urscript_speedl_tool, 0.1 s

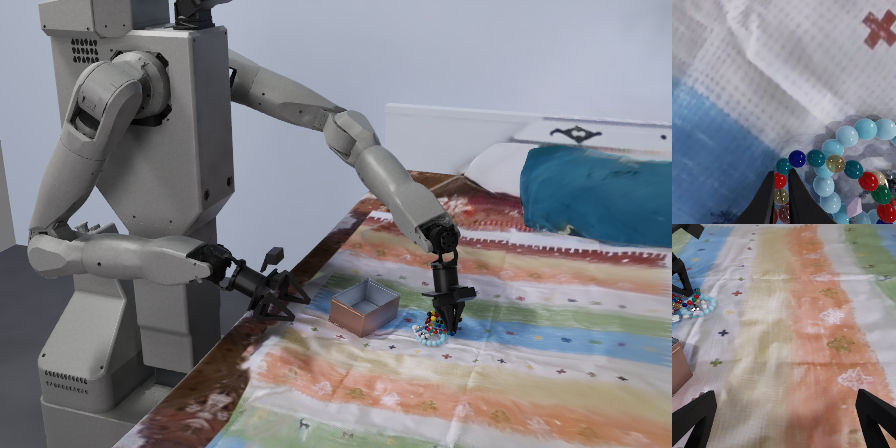R -83 751 1531, 88 36 -30, -33 1 -94, 89. L 269 857 1635, 12 94 -32, -94 0 -33, 8. Camera 880, 0 34 94, 100 0 0

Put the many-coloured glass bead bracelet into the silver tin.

speedl(in_tool([0.000, 0.000, 0.000, 0.00, 0.00, 0.00]), a=5) # right
rq_move(2) # right
speedl(in_tool([-0.009, -0.003, 0.001, -0.06, -0.03, 0.00]), a=5) # left
rq_move(255) # left
